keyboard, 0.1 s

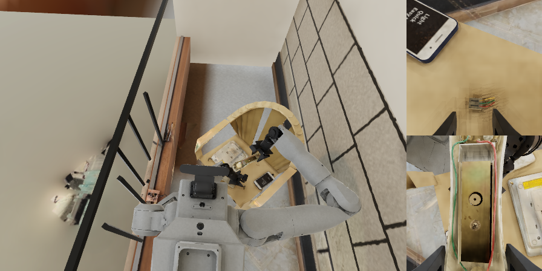R 319 1153 547, -38 88 -29, -43 11 90, 50. L 275 1433 476, 67 69 -28, -40 1 -92, 31. Camera 1523, 0 86 52, 100 0 0

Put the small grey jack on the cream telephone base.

R> x12 L> a2 f1
